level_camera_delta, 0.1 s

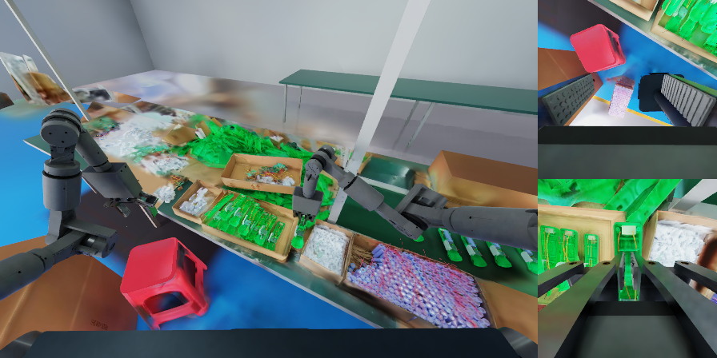R 136 628 452, 5 99 16, 95 1 -32, 8. L -420 479 373, 2 100 2, 100 -2 -2, 81. Base. Camera 774, 0 66 75, 100 1 0

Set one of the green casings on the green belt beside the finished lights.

R551500485500502500512
